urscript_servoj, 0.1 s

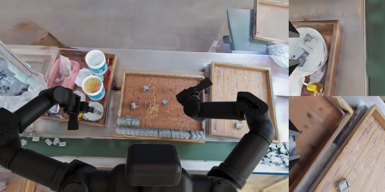R joints 83 -139 -52 -116 -158 -54 -71, 465 -253 151, 29 -40 -87, -83 -56 -3, 31. L joints 66 108 42 -98 -49 -48 -23, 365 354 119, 10 -20 -98, -1 98 -20, 38. Camera 47 19 1227, 36 2 -93, 5 -100 0
servoj([1.4527, -2.4331, -0.9093, -2.0306, -2.7556, -0.9343, -1.2438]) # right
rq_move(181) # right
servoj([1.1542, 1.8935, 0.7368, -1.7149, -0.8528, -0.8308, -0.3966]) # left
rq_move(165) # left

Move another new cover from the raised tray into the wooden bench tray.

servoj([1.3403, -2.3078, -0.8466, -2.1447, -2.7135, -0.8678, -1.2762]) # right
rq_move(255) # right
rq_move(164) # left
